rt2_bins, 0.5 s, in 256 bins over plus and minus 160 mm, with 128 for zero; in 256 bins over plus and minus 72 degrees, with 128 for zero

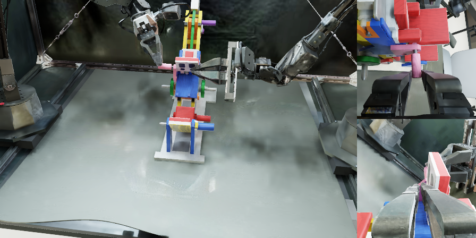R 61 -27 191, -1 100 0, 71 1 71, 0. L 98 73 189, -62 -51 -60, -70 3 71, 13. Camera -745 -87 587, 82 11 -56, 13 -99 0

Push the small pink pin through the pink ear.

0 128 128 128 128 128 128 255 129 121 128 129 128 127 232
